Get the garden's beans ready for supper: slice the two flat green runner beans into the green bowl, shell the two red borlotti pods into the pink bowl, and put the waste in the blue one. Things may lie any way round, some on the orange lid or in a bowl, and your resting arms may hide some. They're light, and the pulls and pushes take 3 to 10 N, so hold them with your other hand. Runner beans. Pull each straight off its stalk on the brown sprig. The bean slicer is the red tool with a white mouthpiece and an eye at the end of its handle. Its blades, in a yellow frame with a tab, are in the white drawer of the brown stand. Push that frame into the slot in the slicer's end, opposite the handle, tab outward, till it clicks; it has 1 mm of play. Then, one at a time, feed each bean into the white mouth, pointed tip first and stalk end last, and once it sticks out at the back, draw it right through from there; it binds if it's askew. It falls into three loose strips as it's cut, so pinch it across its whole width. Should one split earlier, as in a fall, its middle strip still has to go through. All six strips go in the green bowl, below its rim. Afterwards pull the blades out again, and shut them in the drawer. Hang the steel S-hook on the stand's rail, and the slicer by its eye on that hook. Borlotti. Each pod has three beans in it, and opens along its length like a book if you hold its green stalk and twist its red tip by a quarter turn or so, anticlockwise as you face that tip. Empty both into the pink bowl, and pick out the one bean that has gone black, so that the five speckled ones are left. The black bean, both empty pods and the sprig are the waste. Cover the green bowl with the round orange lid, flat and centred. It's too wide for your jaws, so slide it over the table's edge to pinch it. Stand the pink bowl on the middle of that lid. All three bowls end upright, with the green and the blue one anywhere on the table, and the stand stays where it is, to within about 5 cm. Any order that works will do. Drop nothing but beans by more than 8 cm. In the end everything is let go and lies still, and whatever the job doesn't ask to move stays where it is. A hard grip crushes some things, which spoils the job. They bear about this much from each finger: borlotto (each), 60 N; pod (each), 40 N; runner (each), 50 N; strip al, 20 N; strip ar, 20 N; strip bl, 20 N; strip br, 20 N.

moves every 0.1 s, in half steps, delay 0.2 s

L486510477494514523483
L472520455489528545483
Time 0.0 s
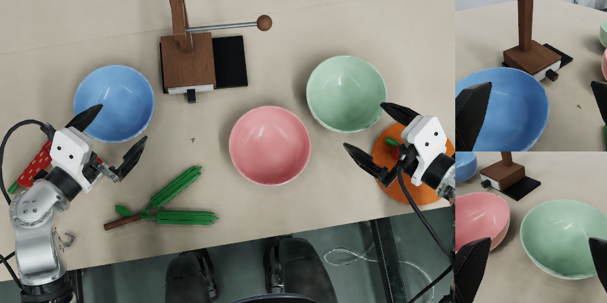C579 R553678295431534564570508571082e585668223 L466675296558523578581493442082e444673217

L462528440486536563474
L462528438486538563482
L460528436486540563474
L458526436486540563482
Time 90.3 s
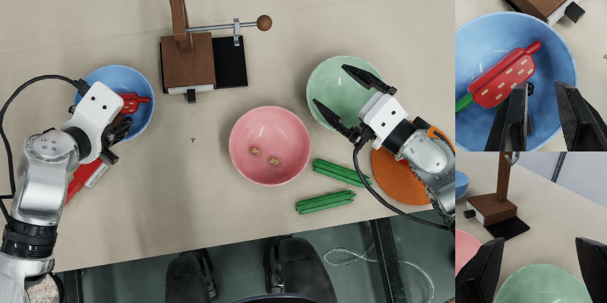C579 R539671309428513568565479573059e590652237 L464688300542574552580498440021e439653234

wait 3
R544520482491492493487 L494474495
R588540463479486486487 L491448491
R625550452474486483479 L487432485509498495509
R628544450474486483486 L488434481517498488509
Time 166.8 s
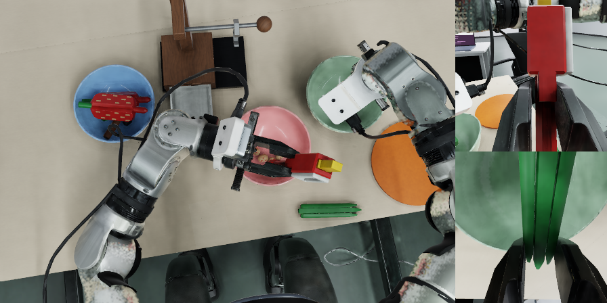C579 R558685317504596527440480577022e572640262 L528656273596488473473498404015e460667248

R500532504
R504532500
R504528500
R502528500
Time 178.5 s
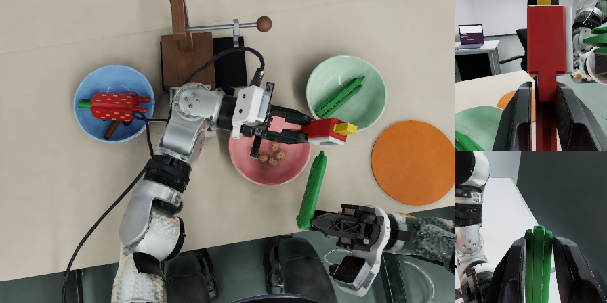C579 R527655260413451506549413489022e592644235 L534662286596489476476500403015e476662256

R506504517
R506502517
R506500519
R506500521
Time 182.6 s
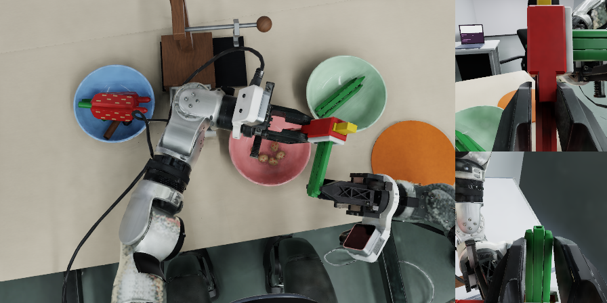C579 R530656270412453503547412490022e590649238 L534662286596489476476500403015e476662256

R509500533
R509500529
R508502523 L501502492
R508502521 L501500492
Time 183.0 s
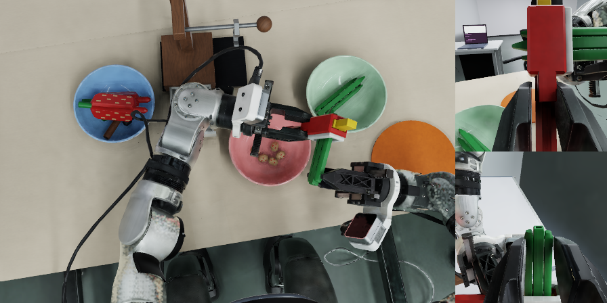C579 R531655275412452504548412492022e589650240 L534662287597489479478500402015e476662256

R508502521 L501500492
R510502523e494516503 L501502494
R508502519e493518505
R506502517 L501502506
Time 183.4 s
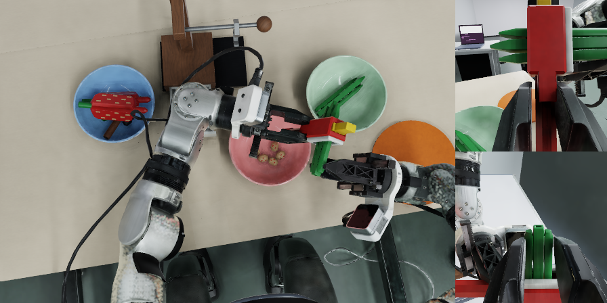C579 R532655278412452505548412491023e588651242 L534662286596489475475500403015e476662256

R505500513 L502500504
R503500508
R502500504
hold
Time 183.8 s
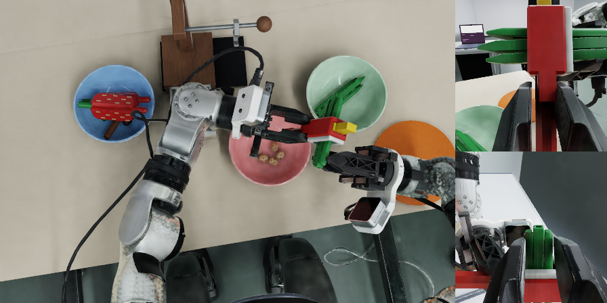C579 R532656280412452505547412492023e587652243 L534662286597489476476500403015e476662255

hold
R500500502500500500514
R500500502500500500513
R500498500500500500509 L499502506
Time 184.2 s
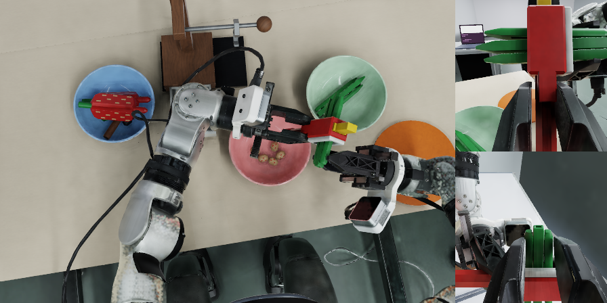C579 R533656280412453506547412491026e587652243 L534662285596489475475500403015e476662255

L500502504
L499502506
hold
R523510492
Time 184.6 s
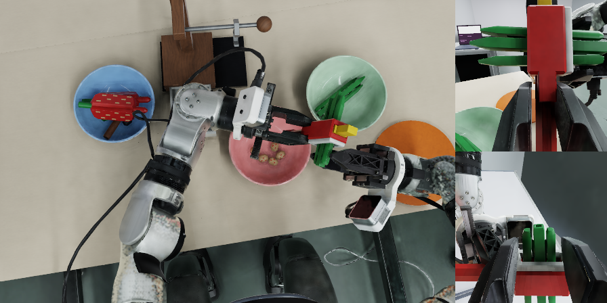C579 R533656281412453506546412491035e587652243 L534662286596489475475500403015e476662255

R548524487
R554530519490518501500
R549524555480538502500
R537508588471554505506
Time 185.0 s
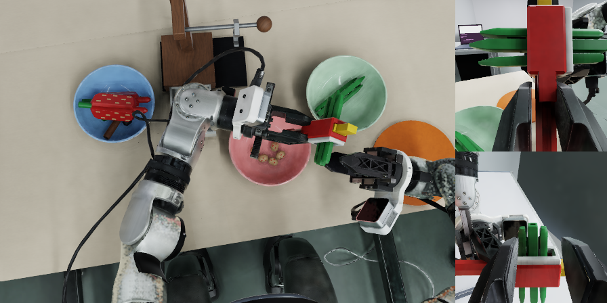C579 R538658280413452508547412490035e587653242 L534662286596489476476500403015e476662256

R530500603469562509506
R521494574481544508500e499518486
R513496535491522505500e499516490
R505496509498506502500
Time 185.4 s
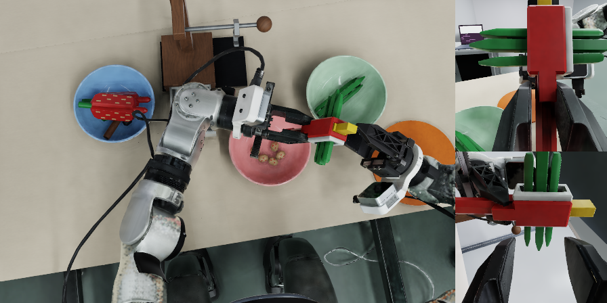C579 R543660295422454542546412489041e588654240 L534662286596489476476500403015e476662256

R504498502
hold
hold
hold
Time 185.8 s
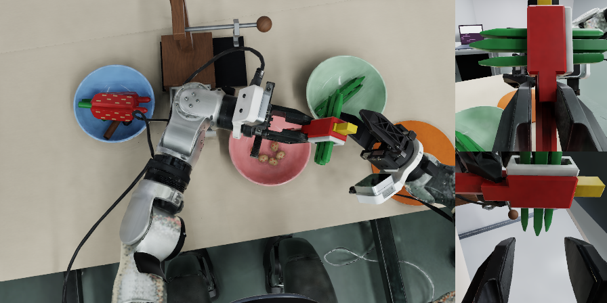C579 R544659296423453544547412488041e588655239 L534662286596489476476500403015e476662256

hold
hold
R485490505502498500500
R471482507
R461474512
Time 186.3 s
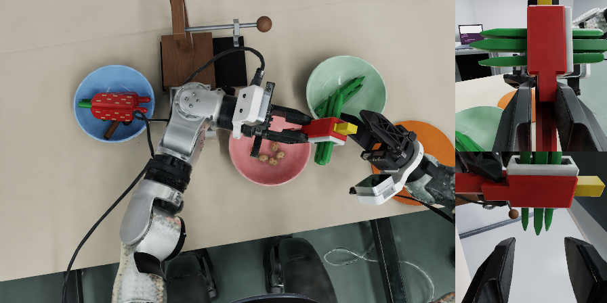C579 R544659296423454544547412489041e588655239 L534662286596489476476500403015e476662256

R459470512504498502500
R469474511
R477482508
R487490505
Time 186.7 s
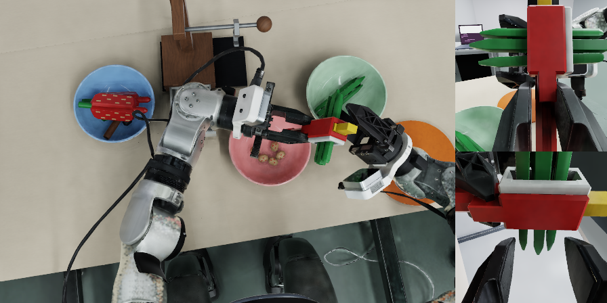C579 R537655298423453543546412489041e587655240 L534662286596489476476500403015e476662256

R492494503
R496494502504500502495
R496494502504500502495
R498496502502500500490
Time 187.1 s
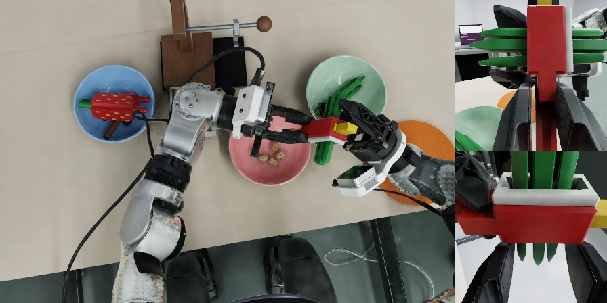C579 R536655298423453543547412489039e587655241 L534662286596489476476500403015e476662256

R498496502502500500490
R498498500502500500490
R498498500502500500490
R498500500502500500490
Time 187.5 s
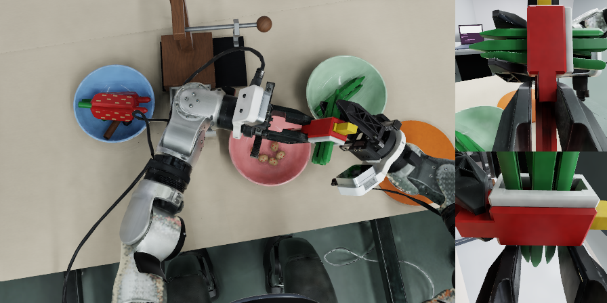C579 R536654298423453543547413488026e587656241 L534662286596489476476500403015e476662256

R498500500500500500490
R500500500500500500495
R500500500500500500495
R500500500500500500495
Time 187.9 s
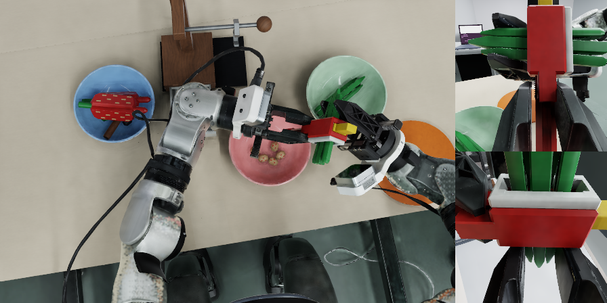C579 R536654298423452542547413487023e587656241 L534662286596489476476500403015e476662256

R500500500500500500505
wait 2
R499496506 L493494485
R497490512 L485490472
R496488516 L482488462
R498486518 L484486458
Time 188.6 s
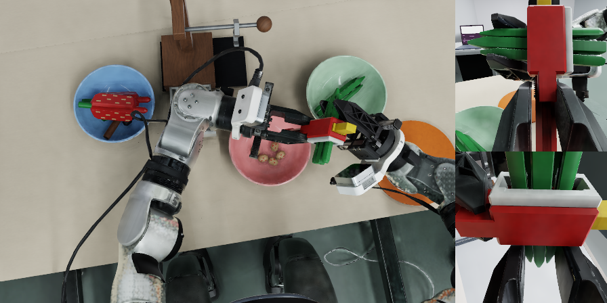C579 R535654299422453541546412487023e586656241 L533662285597489477477501403015e473664254

R498488518 L484486460
R500488520 L486488462
R502492518 L487490469
R501498510 L491494485
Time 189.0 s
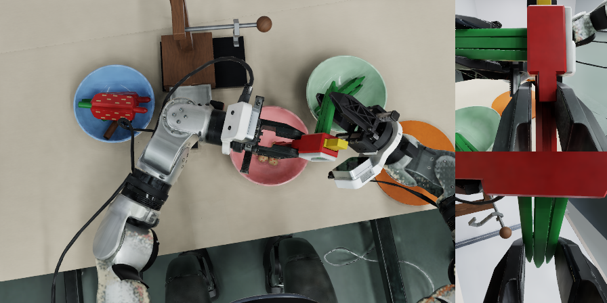C579 R534651301423452541547413487022e586655243 L530660278596490476476501403015e466667251

R499500506 L491494487
R499498506 L491494489
R497496508 L489494487
R499494508 L489494489
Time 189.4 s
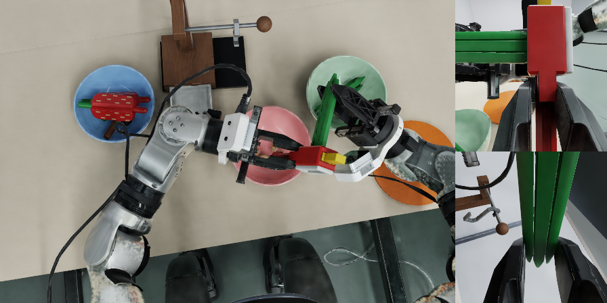C579 R534650303423452542547413487022e585655244 L529659275596490475475501403015e463667249

R499496508 L489494489e477496490
R499498506 L491494493e480496494
R500500504 L494498495
L498496498
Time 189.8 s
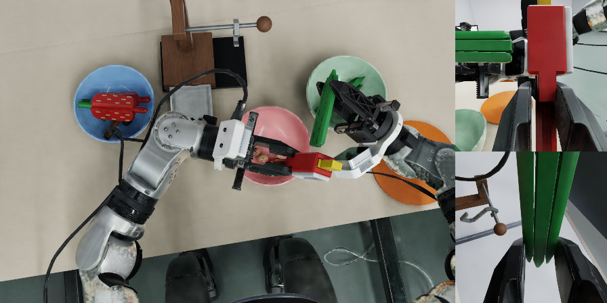C579 R534649304423452542547413487022e585655245 L527658274596490476475500403015e460668247

L496498500
L496498502
L496498502
hold
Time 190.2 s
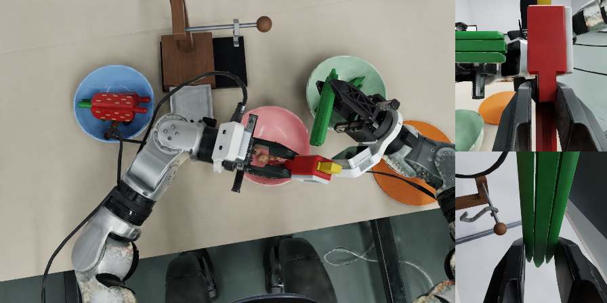C579 R534650304423452542547413487022e585655245 L528658273596490475475501403015e459667247

hold
hold
hold
hold
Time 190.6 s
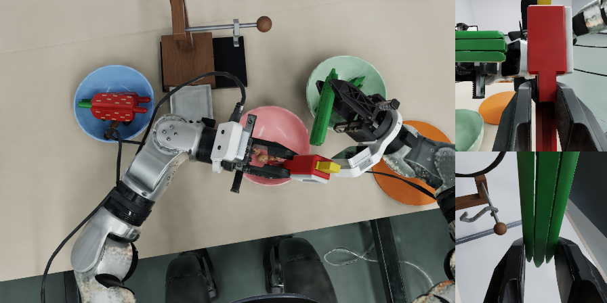C579 R534650304423452542547413487022e585654244 L527658273596489476475500403015e459667247

R511526511488510477500
R522552524478520454500
R531570529472528439500
R531574531470530437500
R531574529468530435500
R533572529466528434500
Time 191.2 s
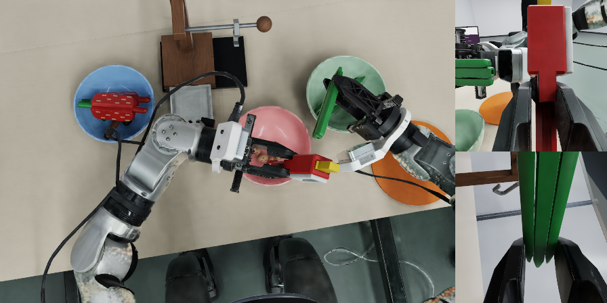C579 R538660308420485558516401496022e588649242 L527658273596489476476500403015e459667247

R536568526462528436500
R536562524462526438500
R538554520458524440500
R540552518456524439500
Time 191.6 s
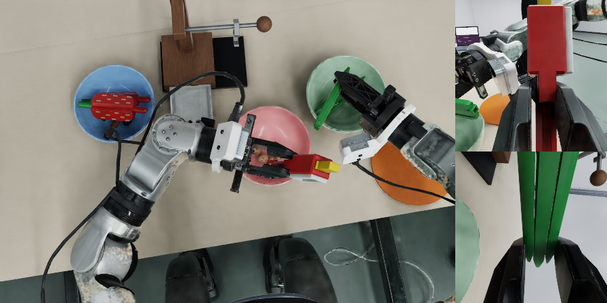C579 R544671313432528568478404518022e589643241 L527658273596489476476500403015e459667247

R545546514452524441500
R545546513450524441500
R545546509445524442500
R553546511446526440500
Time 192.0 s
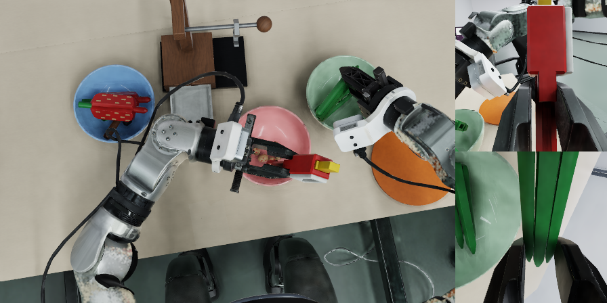C579 R548678316456566561452425546022e586641247 L527658273596489476476500403015e459667247

R557544510448526439500
R559542510448526439500
R550528505466518458500
R538516500484510476500
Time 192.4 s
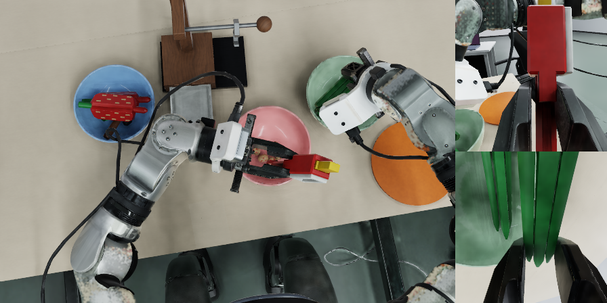C579 R553684318489591539440463570022e579641256 L527658273596489476476500403015e459667247

R528504499497506490500
R514500501501502494500
R512498503
R510498503
